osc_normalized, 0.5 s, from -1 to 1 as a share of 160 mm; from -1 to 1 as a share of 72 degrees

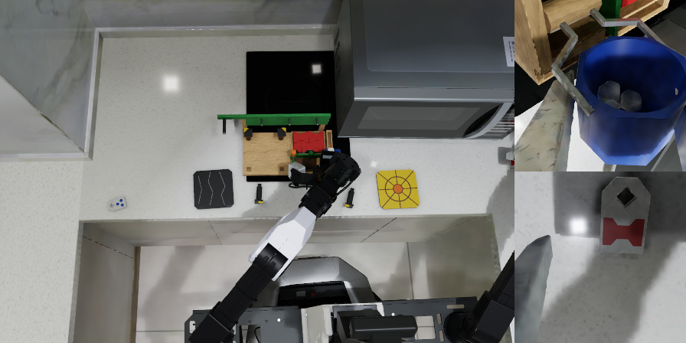R 461 -549 48, 27 -3 -96, -10 -99 0, 76. L 462 7 78, 69 -21 -69, 71 0 71, 50. Camera 59 219 1336, 28 -1 -96, -3 -100 0

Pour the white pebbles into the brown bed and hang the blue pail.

[0.000, 0.000, 0.000, 0.000, 0.000, 0.000, -0.52, 0.003, 0.023, 0.009, -0.122, 0.007, 0.001, 0.85]
